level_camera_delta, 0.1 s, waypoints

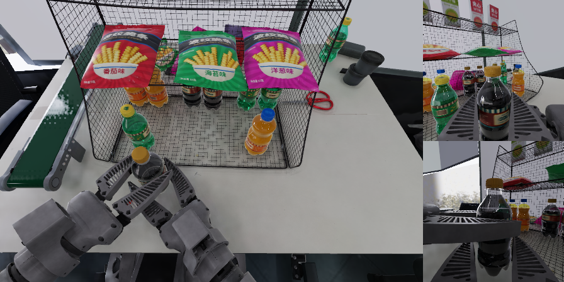R -136 419 171, -64 7 77, 77 0 64, 81. L -118 373 175, 64 7 77, 77 0 -64, 69. Camera 494, 0 85 53, 100 0 0

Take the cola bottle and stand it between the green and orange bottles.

R500499502500499500480 L500500500500500501490
